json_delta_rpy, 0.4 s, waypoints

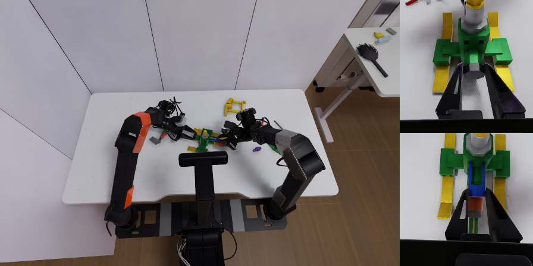R 294 -98 72, 22 70 -68, 95 -30 0, 22. L 331 18 43, -28 -88 -38, -95 30 0, 29. Camera -144 24 921, 49 -3 -87, -5 -100 1

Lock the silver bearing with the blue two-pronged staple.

{"right": {"position": {"x": 5.7, "y": 18.7, "z": 1.0}, "rotation": {"roll": 0.0, "pitch": 0.0, "yaw": 0.1}, "grip": 0.19}, "left": {"position": {"x": 0.1, "y": 0.0, "z": -1.1}, "rotation": {"roll": 0.2, "pitch": 0.0, "yaw": 0.0}, "grip": 0.25}}
